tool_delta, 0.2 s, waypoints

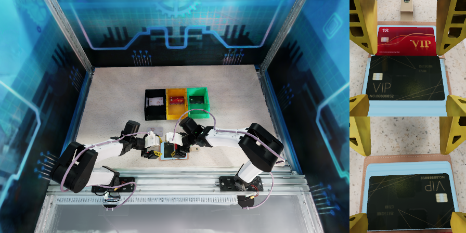R -18 899 338, -67 74 -3, -2 3 100, 65. L -85 892 334, 85 53 2, 3 -1 -100, 60. Camera 942, -1 86 50, 100 1 0

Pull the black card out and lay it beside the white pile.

R500500500500500500503 L500500500500500500502
